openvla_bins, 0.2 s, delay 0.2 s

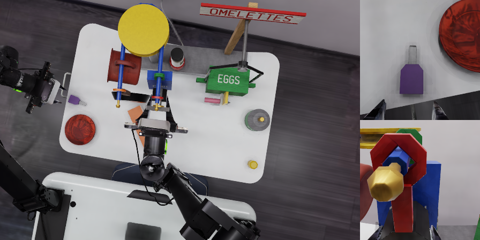R -57 -54 777, 9 -100 4, 100 9 1, 38. L -402 -83 958, 60 27 75, -36 93 -5, 43. Camera 999, 0 -5 -100

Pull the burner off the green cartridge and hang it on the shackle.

128 124 129 127 130 127 0 128 128 128 128 128 128 121
